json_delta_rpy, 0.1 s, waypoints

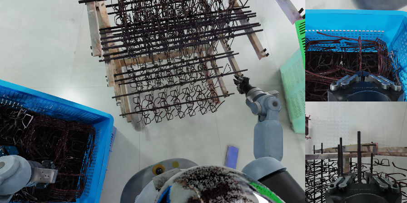R 435 -571 493, 79 -19 -59, -58 8 -81, 25. L 267 406 581, 4 6 -100, -90 44 -1, 4. Camera 122 37 1389, 35 -13 -93, -35 -94 0

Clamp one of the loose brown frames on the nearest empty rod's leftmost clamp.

{"right": {"position": {"x": 0.7, "y": -0.4, "z": 0.3}, "rotation": {"roll": -0.1, "pitch": 0.1, "yaw": -0.2}, "grip": 0.25}, "left": {"position": {"x": 6.2, "y": -1.1, "z": 6.9}, "rotation": {"roll": 0.0, "pitch": -0.7, "yaw": -0.1}, "grip": 0.00}}
